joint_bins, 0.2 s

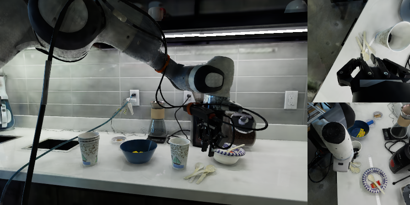R joints 0 42 -4 -73 9 112 3, 731 -16 98, -4 10 -99, 15 98 10, 35. Camera 253 -405 347, 51 85 -10, 86 -52 0

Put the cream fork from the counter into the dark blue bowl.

128 128 128 128 128 128 128 104
